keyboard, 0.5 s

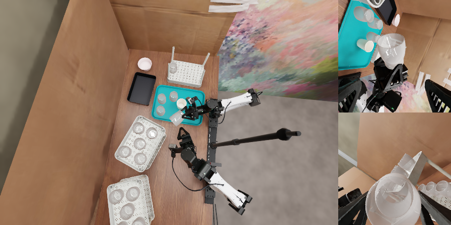R 78 990 259, -94 -18 -29, -31 81 49, 61. L 83 937 138, -20 42 89, -30 -89 35, 90. Camera 1310, 0 96 27, 100 0 0

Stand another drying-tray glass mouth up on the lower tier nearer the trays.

R> d6 r3 s7 k2 q1 j2 x20 L> a5 f2 w7
